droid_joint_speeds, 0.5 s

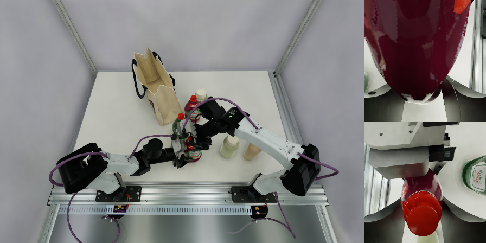R joints 46 80 70 -52 -34 -45, 162 -29 181, -12 67 -73, 99 17 -1, 45. L joints -56 79 16 50 19 2, 155 -19 91, 25 -94 -21, -96 -27 4, 50. Camera -179 4 938, 52 2 -86, 1 -100 -1

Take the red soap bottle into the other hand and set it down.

[-0.03, 0.01, 0.03, -0.16, 0.03, -0.04, 0.00, 0.00, -0.07, 0.04, 0.14, -0.01, 0.00, 0.90]
